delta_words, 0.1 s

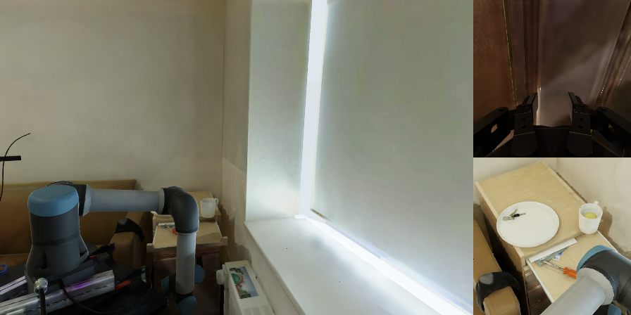R -308 793 1260, -47 32 82, 16 95 -28, 38. Camera 540, 0 13 99, 100 -2 0

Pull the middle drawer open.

R left 1 down 1 tipaway 0
